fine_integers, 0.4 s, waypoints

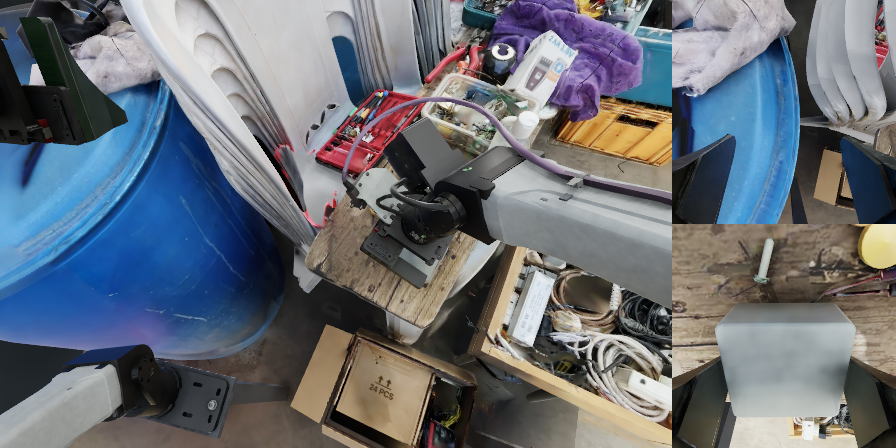R 280 -31 29, 13 32 -94, 94 -35 1, 86. L 276 364 305, 82 1 -57, 1 -100 0, 87. Camera 62 0 558, 42 18 -89, 20 -97 -10
28036,-3117,2929,-23975,-16624,-4413,8556,27555,36359,30465,-27829,-232,-14498,8700

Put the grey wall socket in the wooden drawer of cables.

28038,-3116,2500,-24002,-16623,-4255,8700,27560,36350,30486,-27826,-225,-14511,8700
